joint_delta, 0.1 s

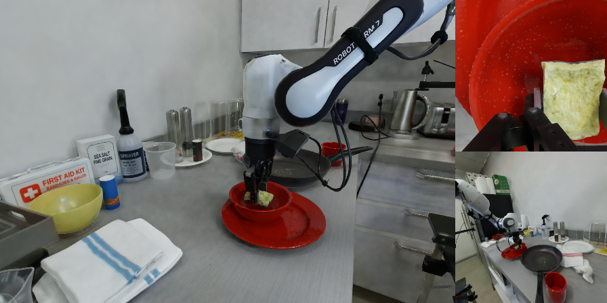R joints 0 28 8 -108 -8 136 14, 630 78 54, 0 -1 -100, 2 100 -1, 46. Camera 432 584 363, 47 -82 -32, -87 -49 -1

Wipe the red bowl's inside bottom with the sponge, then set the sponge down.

R513412521449520459521460
